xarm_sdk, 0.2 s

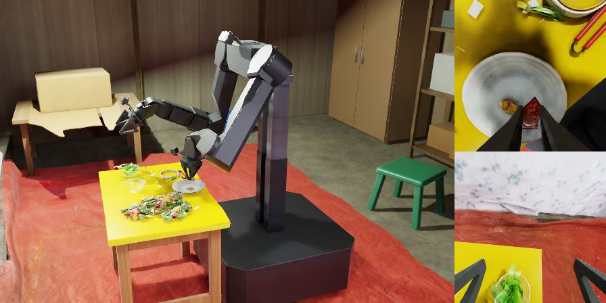R 613 -260 222, 85 -6 -53, 1 -99 13, 99. L 368 -22 48, 10 -14 -99, -75 -66 2, 19. Base. Camera 834 1692 807, -33 -88 -34, -94 35 0
right.set_servo_cartesian([613.5, -260.0, 222.2, 166.5, -57.1, 11.8])
right.set_gripper_position(845)
left.set_servo_cartesian([367.8, -22.0, 47.9, 178.9, -9.6, -48.4])
left.set_gripper_position(165)
base.move(0.0, 0.0, 0.0)

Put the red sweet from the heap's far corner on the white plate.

right.set_servo_cartesian([613.7, -260.1, 221.9, 166.6, -57.1, 11.7])
left.set_servo_cartesian([367.2, -20.3, 38.3, 179.3, -9.2, -49.6])
left.set_gripper_position(122)
